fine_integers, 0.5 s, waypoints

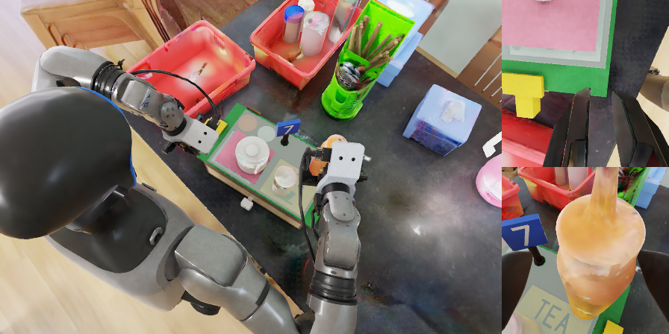R 282 -231 229, 84 32 -43, 34 -94 -4, 78. L 205 33 141, 6 -31 -95, -99 8 -9, 15. Camera -4 -202 809, 31 15 -94, 43 -90 -1
28203,-23144,22940,-24511,-4054,-15443,7766,20513,3350,14110,19846,-21725,4071,1490

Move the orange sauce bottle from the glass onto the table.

28655,-23283,22487,-24723,-4129,-15511,2516,20468,3332,14191,19826,-21818,3986,1420
